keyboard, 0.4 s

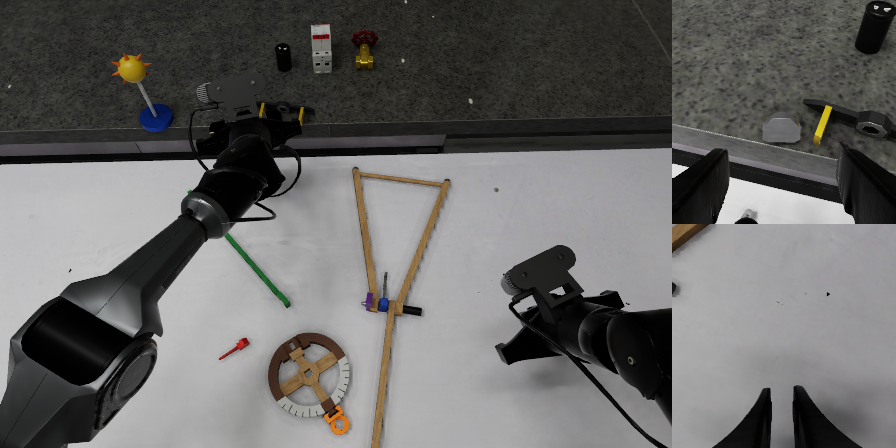R 256 585 179, -4 91 42, 90 -14 40, 8. L -143 565 493, -22 54 81, 96 -1 26, 58. Camera 710, 0 88 48, 100 0 0

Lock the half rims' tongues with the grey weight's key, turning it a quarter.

R> x1 L> a7 f20 w17 e1 x24
